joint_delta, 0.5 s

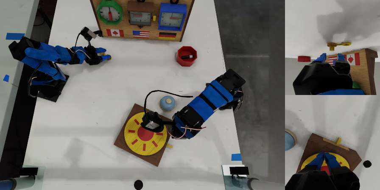R joints -40 16 -24 92 53, -175 -136 93, -8 8 -99, -99 -9 7, 0. L joints -51 -17 76 -25 94, 144 135 36, 51 -65 -57, 78 62 -1, 28. Camera -258 -45 623, 37 2 -93, 7 -100 0

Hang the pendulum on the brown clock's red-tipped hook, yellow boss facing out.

R499503497502501500 L495642486370496499
